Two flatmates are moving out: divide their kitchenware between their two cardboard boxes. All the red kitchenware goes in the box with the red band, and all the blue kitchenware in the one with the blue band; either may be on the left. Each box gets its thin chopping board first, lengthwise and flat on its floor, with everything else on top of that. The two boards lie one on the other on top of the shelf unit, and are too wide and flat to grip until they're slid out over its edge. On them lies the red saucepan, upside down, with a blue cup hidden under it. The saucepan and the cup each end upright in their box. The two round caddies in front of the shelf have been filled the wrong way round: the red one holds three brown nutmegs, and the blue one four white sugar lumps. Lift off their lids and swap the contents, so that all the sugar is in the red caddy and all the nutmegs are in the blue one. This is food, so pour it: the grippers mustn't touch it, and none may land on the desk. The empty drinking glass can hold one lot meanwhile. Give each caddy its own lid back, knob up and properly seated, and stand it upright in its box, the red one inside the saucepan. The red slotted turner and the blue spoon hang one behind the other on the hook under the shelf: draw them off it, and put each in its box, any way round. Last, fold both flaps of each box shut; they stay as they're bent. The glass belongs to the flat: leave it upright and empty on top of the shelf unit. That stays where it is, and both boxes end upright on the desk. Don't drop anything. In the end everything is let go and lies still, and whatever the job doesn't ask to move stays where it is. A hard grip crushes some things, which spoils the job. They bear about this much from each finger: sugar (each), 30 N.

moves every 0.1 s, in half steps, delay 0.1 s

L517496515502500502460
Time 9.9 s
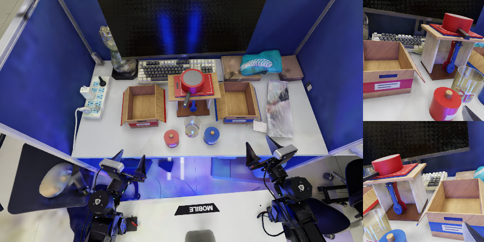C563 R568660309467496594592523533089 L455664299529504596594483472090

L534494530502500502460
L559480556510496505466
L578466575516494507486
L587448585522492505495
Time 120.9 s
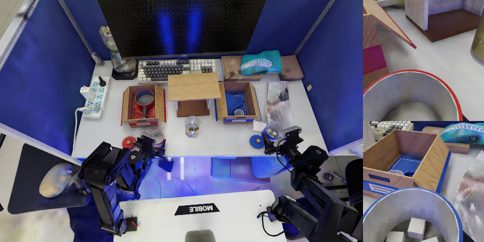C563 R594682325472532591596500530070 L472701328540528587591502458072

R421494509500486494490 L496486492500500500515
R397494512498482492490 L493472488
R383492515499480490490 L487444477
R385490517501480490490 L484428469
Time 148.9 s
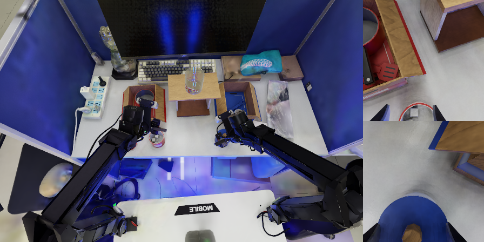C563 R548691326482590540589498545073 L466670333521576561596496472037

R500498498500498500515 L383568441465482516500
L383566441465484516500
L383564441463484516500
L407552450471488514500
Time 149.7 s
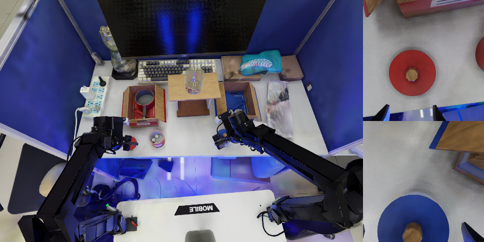C563 R548691326482590540589498546088 L438686319505593537599500487037

L490504493
L490504493
L488502495
L492502498
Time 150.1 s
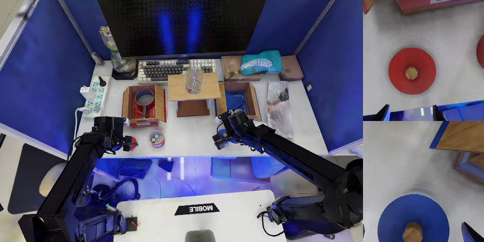C563 R548691325481590540589498546088 L438686318504593536599500487037

L494500498
L496500500
hold
hold
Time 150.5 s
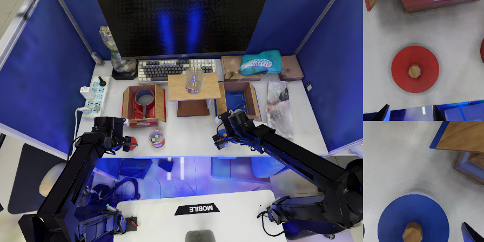C563 R548691325481590540589498546088 L437686318503594535599502487037

hold
R502518498494502498500 L500514506504500498500
R502534496490502495500 L501528510506500498500
R502534496492500496500 L503554520510500499500
R500522500 L506568530514500497500
R500512502 L506562532512502497500
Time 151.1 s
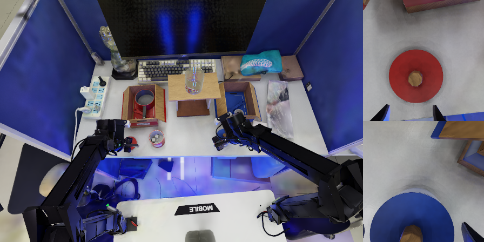C563 R549695325483591537589498546088 L437694319503593538599502488037

R500508502 L506546532510502499500
R500506500498502500467 L507526524506502498500
R500506500498502500467 L503518514
R500504500498500500479 L504508508
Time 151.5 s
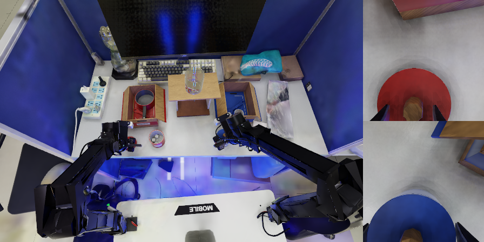C563 R549696325483591537589498546070 L437703324503591541599502487037

R500504500500500500486 L504504506
R500498500500500500486 L504504504502500498469
R500494500500502500486 L504502502502500498469
R502456500 L504502500502500498482
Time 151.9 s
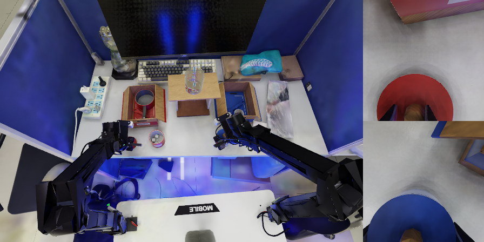C563 R549696325483591537589498546070 L437703325503591542599502488016

R504420502 L504504498500500498491
R521388523500514500490 L504498498500500498491
R540384536500526500490 L504492498500500498491
R557396555498536500490 L512454497500502498490
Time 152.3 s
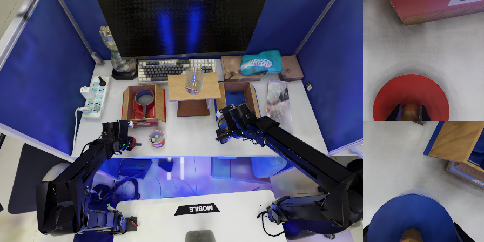C563 R551678330485591538592498539070 L437703324503591542599502488016

R562408568498538498490 L518412495500504498490
R563446592498538498490 L555396489502514500490
R560478606496536498490 L586408475498522500490
R555506617498534498490 L612444463496528500490
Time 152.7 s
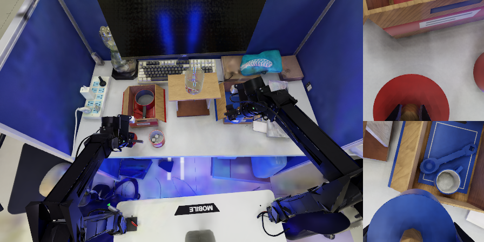C563 R560666344493591540598499519070 L444688324506590543598502481016

R549516621500532498490 L618466463498528500490
R536516596500524498490 L596490472498522500490
R528510570500518500490 L569500482500514500490
R516500533502510500490 L530500494
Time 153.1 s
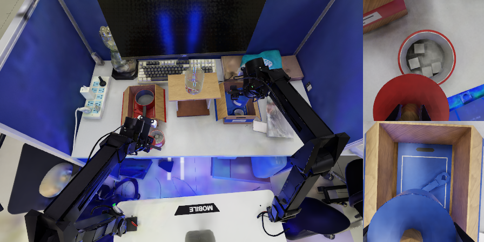C563 R568671366501592539600498501070 L466683317515591539593501463016

R507494512 L512498501
R502492502 L498498506
R502492502 L498498506
R502492502 L500496506
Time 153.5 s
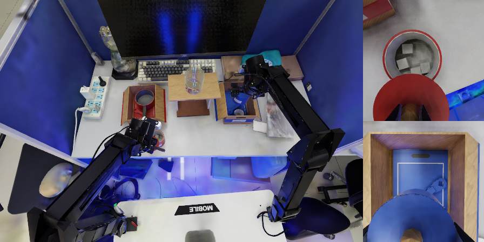C563 R568671367502592539600499499070 L468684316515591538592501462016

R502492502 L500496504
R502492502 L500496504
R502494502 L500498504
R502494502
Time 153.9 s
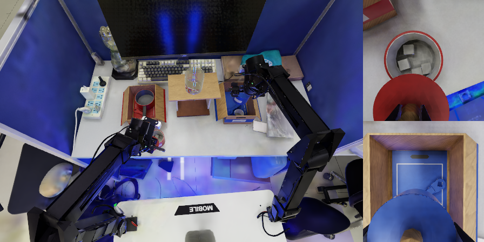C563 R569671367502592540600498499070 L467683317515591539593501462016

R500496500
hold
hold
hold
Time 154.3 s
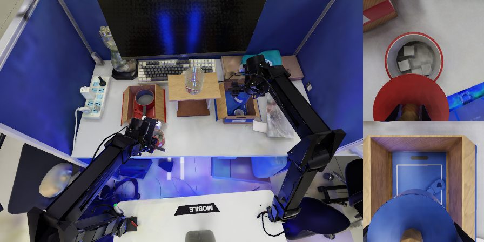C563 R569670368502591540600498498070 L467683317515591539593501462016

hold
hold
R501506518 L507502518
R500512534 L514506537
R498526564 L521520551
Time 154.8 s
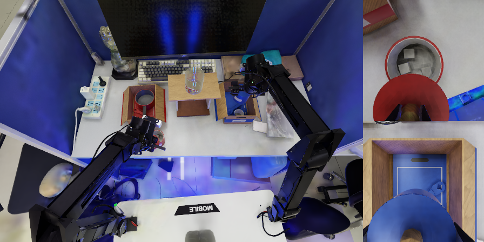C563 R568670371502591542600499498070 L469684320515591539593501462016

R499536580 L525532558
R500552566 L516526537
R500564538 L507514514
R499566518 L502506502
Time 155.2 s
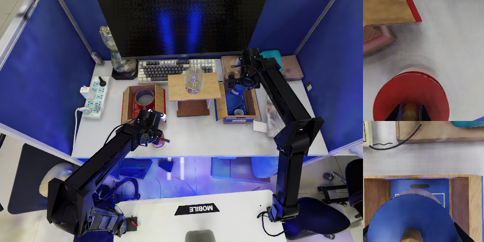C563 R569679383503592540600498497070 L471688328515591539593501463016

R497562514 L500510500
R498562508 L500514496
R498564506 L500514496
R498548504 L498510498
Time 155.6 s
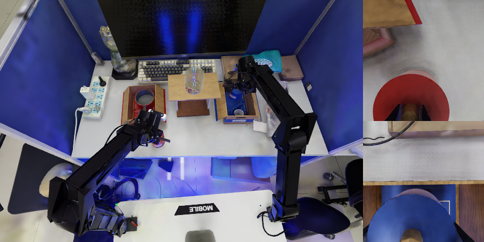C563 R569690384503592540600498497070 L472690328515591540593501463016

R498532504 L500506498
R496518504 L500504496500502500540
R498516502 L498504496500502502540
R498514500 L498502496498502502540
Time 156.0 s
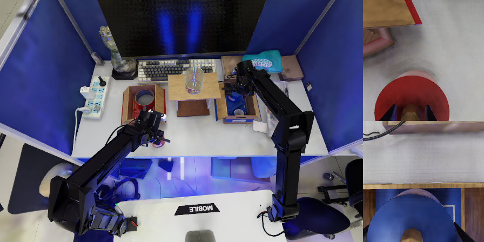C563 R569693384503591541600498497070 L472690328515590540593501463044

R498510500 L498498496498500500540
R498508500 L498498494498500500531
R498508500 L500498496500500500517
R498506500
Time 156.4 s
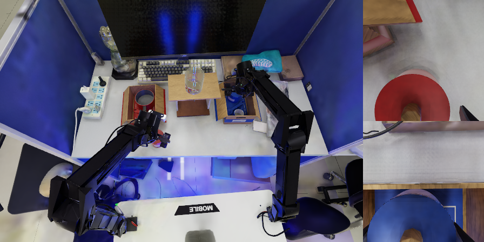C563 R568694384503591540600498498070 L471690328514591540593502463086

hold
hold
hold
hold
hold
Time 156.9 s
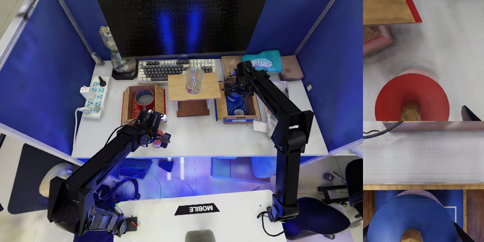C563 R568694384503591540600498498070 L471690328515591540593502463088

hold
R500502500500500500514 L500518498
R500500500500500500507 L500534498
R500490496 L500532500
R500476494 L502524504
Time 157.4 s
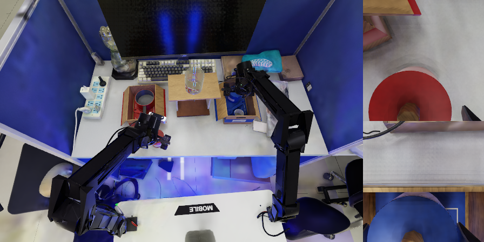C563 R568695384502591540600499498077 L471694327514591539593502463088

R501450490 L502512506
R501428488 L500508504
R501410458 L500506502500500500467
R502404430 L500506502500500500467
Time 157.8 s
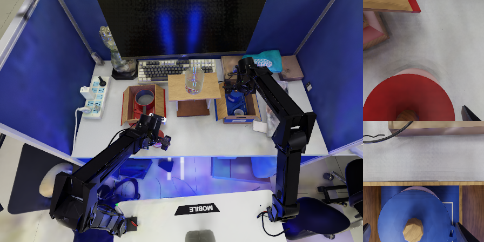C563 R569685382502591540600499498077 L471695327515591540593502463077

R508424402511500491460 L500504502500500500479
R513446391523500485460 L500504502500500500487
R521472389539500476460 L500500502500500500487
R528484397552498473460 L500494502500500500487
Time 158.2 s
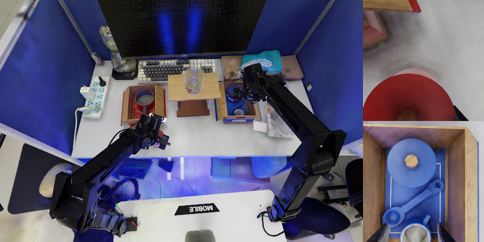C563 R570676360508587549600491499032 L471695327514590540593502463070

R532490400556498469468 L500458502
R530486404558498469486 L500424502
R524482427547498477500 L495386514502496500490
R519482451537500482500 L489374521500492500490
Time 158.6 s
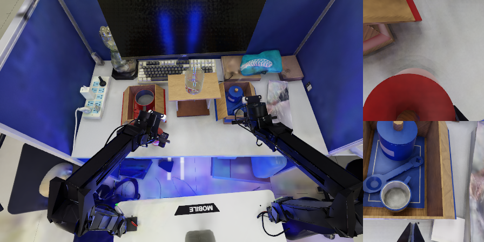C563 R575677340519566573597475498000 L472684329514590540593502463070

R511486481523502491500 L471388546498482500490
R506490496510502495500 L456406567498474500490
R504490502 L444454591496466502490
R506494500 L442488603496462500490
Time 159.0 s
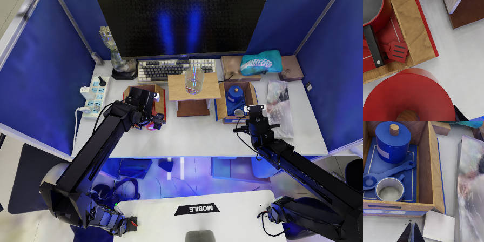C563 R576676338520558579596471497000 L466666342509590543597502476070

R506494500 L439512611498460500490
R504494500 L439514615500458500490
R504496500 L452506591502466500490
R502496500 L464504564500474500490
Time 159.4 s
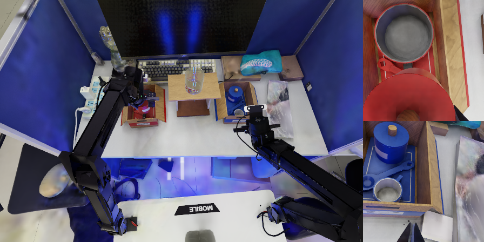C563 R577676338521558579596471496000 L457669361499591542600502497070

L480498529500486500490
L491494510
L496492500
L498490502
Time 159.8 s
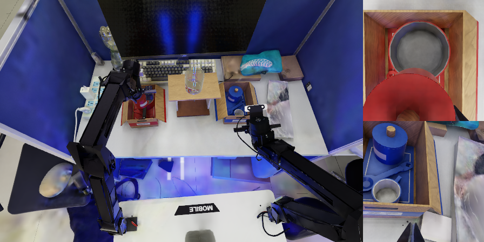C563 R577676338522557579595471495000 L453671367496591541600502506070

L498492502
L498492502
L498494500
L500494500
L500494500
L500494500
L500496500
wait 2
L499502514
L500508530
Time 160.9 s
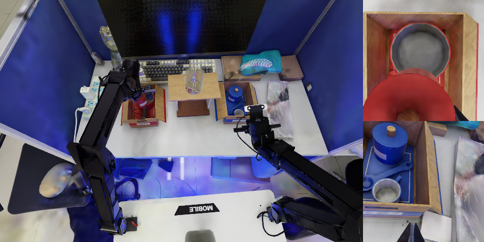C563 R577676338522557579595471495000 L453669368496590543600502506070

L503526558
L502546574
L499560554
L500568526
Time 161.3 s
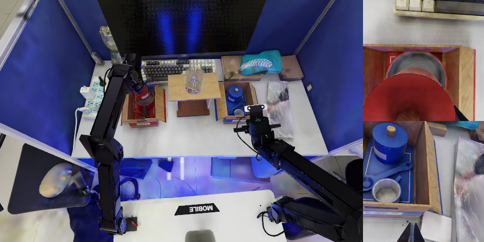C563 R577676338522557579595471495000 L454673379495590544600502507070

L503564512
L503564512
L504566506
L504556508
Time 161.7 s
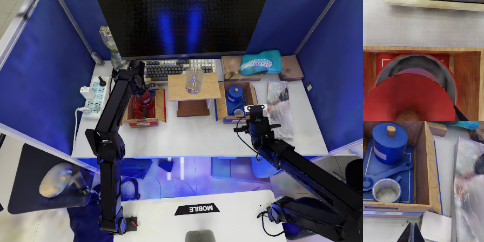C563 R577676338522557579595471495000 L453688380495592540600503507070

L503532510506502498490
L502516508506502498490
L502506506
L502508504
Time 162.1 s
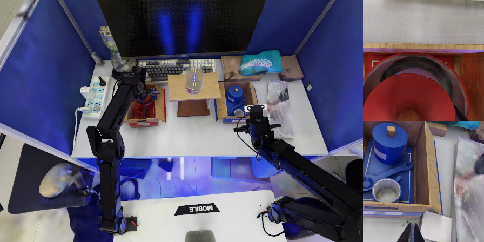C563 R577676338522557579595471495000 L453692381495591542600502507070

L502506502
L502506502
L502506502
L500506502
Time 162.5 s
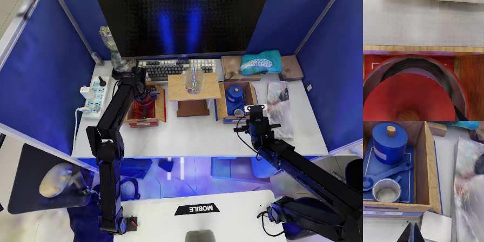C563 R577676338522557579595471495000 L454692381495590543600502507070

L502506500
L502506500
L502506500
L502504500
L500504500
L500504500
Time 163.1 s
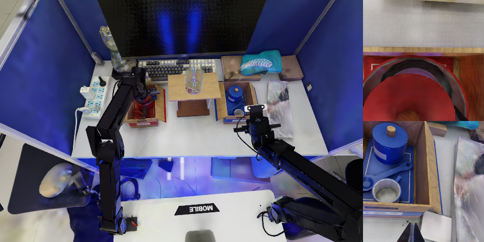C563 R577676338522557579595471495000 L454692381495590543600502507070

L500504500
L500504500
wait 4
R516518499 L500502500498500500514
R530536498 L500502500498500500507
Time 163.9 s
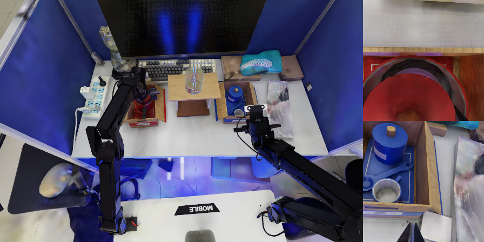C563 R578676338522557579595470495000 L454693381496590543600502506072

R552570499 L500488494
R562592504 L500472492
R549598513 L501444488
R529588526506494502500 L501422482
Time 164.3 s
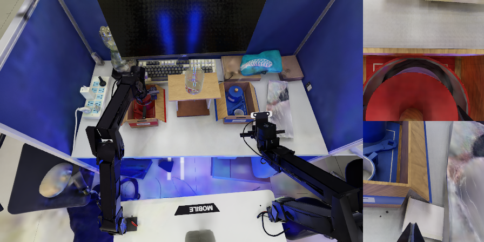C563 R588691336524559577595470494000 L453691381496591542600502507077

R514568539508494502500 L503404446504500500500
R509552543506496502500 L505398414506502500500
R503522550506498502500 L516424393528506500460
R501504554506498502500 L523456389550508501460
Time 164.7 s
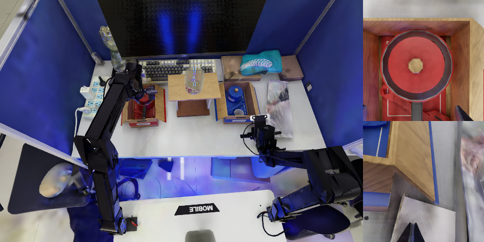C563 R592705344523558578595470494000 L454676365497589545600501504063

R509484545 L532480396568510500460
R516476529 L537480410578512499460
R529460512 L547496421574512498469
R536446506 L558508427570510498486
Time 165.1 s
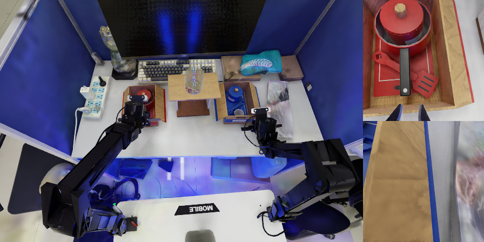C563 R595701350523558579595471494000 L461678342502565576600501496000

R526426504 L570540464546506497500
R512418501 L574560496526500498500
R478418499 L555574521514496497500
R454424497 L535580526508494496500
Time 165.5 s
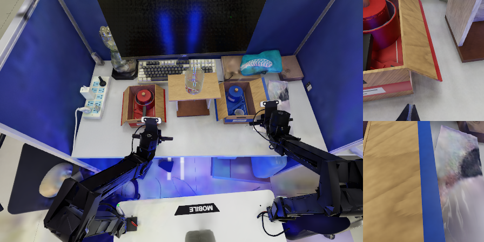C563 R599685351523557579595470494000 L475693337506551585599503491000

R426444498 L518562539508494494500
R416464497 L513544545508496496500
R416500497 L509514553508498496500
R424520497 L503498554506498496500
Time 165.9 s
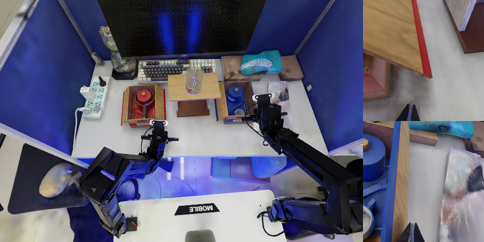C563 R583677351521556580595470496000 L477704343505550587600502493000

R448538499 L509478547
R466538502 L518470535
R486530503 L531456520
R494524500 L541442510
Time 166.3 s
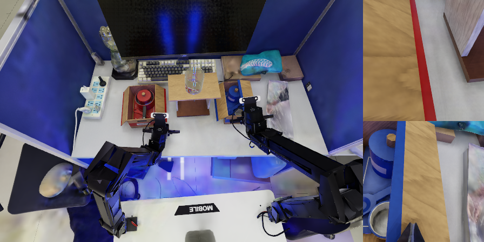C563 R576683351522557579595470496000 L479701350505549587600502494000

R500512500 L532418506
R500508500 L516408503
R500508498 L480408499
R500508498 L452412499
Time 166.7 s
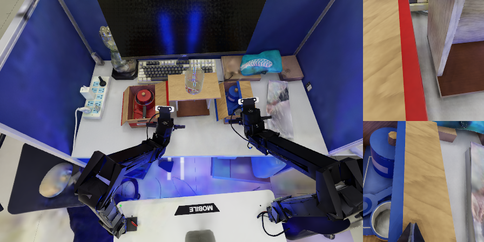C563 R575684351522556580595470495000 L484685351506549587600502492000

R500508498 L426434498
R500508498 L414454497
R500508498 L414490495
R500508496 L422514493
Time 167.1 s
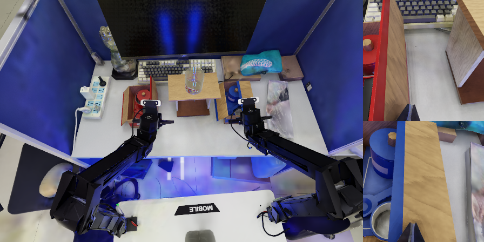C563 R575684351522556580595471494000 L470677351505548588600500494000

R500506496 L446528497
R500506496 L468524500
R498506496 L488518503
R498506496 L496516504
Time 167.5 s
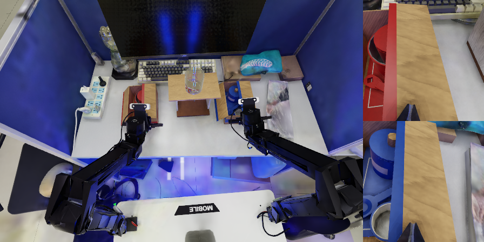C563 R575684351522556580595471494000 L460682349505549587600501494000

R500506496 L498504504
R500506496
R500506496 L498504498
R498506496 L498504498
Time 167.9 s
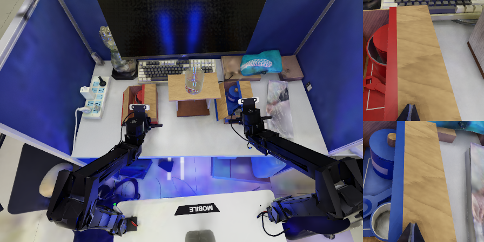C563 R575684351522556580595471494000 L460683350505547588600501494000

R498506498 L498504498
R500504498 L500504498
R500504498
R500504498
R500504498
R500504498
R500504498
R500504498
R501494490 L500494492
R501484482 L499484484
R475482452 L475482450498500502500
